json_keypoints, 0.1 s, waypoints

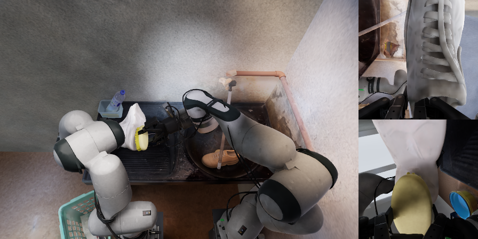R 316 182 281, -28 92 -27, -21 -33 -92, 65. L 348 253 215, -19 -95 24, 14 21 97, 13. Camera -132 36 1102, 55 -2 -84, -5 -100 -1
{"right": {"points": [348.7, 71.8, 313.6, 324.5, 196.6, 320.0, 306.7, 168.3, 241.9]}, "left": {"points": [370.8, 367.4, 186.6, 350.3, 256.6, 231.3, 345.8, 249.4, 198.9]}}

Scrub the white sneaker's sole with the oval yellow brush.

{"right": {"points": [307.2, 74.6, 312.1, 278.2, 192.5, 299.1, 269.5, 177.3, 257.8]}, "left": {"points": [370.1, 367.2, 187.2, 349.1, 254.9, 225.2, 346.4, 250.6, 205.9]}}
